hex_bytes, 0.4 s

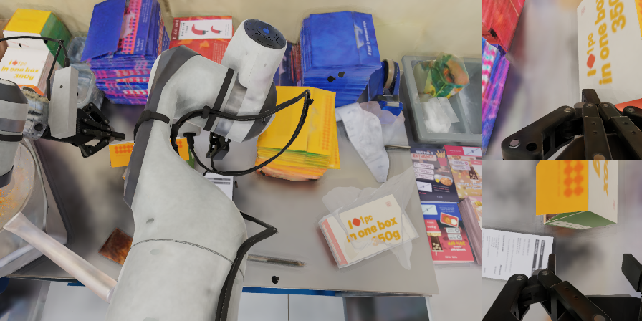R -70 655 342, -32 95 -3, -12 0 99, 73. L -287 652 353, 60 77 19, 11 16 -98, 1. Camera 753, 1 91 41, 100 -1 0

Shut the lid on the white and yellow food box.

8048048028008008002DB7459179078007FC7FCFF5
